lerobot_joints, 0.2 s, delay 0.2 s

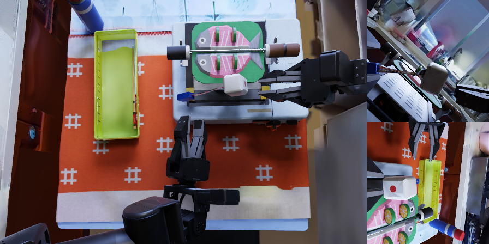R joints -87 -62 122 -98 -49 -13 34, 419 -146 230, 9 81 -58, 99 -1 13, 18. L joints -10 27 -78 -106 -3 34 70, 352 8 170, 100 -8 3, -4 -71 -70, 36. Camera 230 11 843, 19 2 -98, 1 -100 -2
{"right_j1.pos": -86.9, "right_j2.pos": -62.4, "right_j3.pos": 122.2, "right_j4.pos": -98.4, "right_j5.pos": -49.2, "right_j6.pos": -13.0, "right_j7.pos": 33.9, "right_grip.pos": 16, "left_j1.pos": -9.8, "left_j2.pos": 26.7, "left_j3.pos": -78.2, "left_j4.pos": -106.4, "left_j5.pos": -3.1, "left_j6.pos": 34.2, "left_j7.pos": 69.6, "left_grip.pos": 33}

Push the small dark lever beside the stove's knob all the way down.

{"right_j1.pos": -87.3, "right_j2.pos": -69.5, "right_j3.pos": 123.3, "right_j4.pos": -109.8, "right_j5.pos": -36.7, "right_j6.pos": -5.2, "right_j7.pos": 20.4, "right_grip.pos": 0, "left_j1.pos": -5.9, "left_j2.pos": 39.0, "left_j3.pos": -73.5, "left_j4.pos": -119.1, "left_j5.pos": 5.3, "left_j6.pos": 27.2, "left_j7.pos": 65.6, "left_grip.pos": 34}
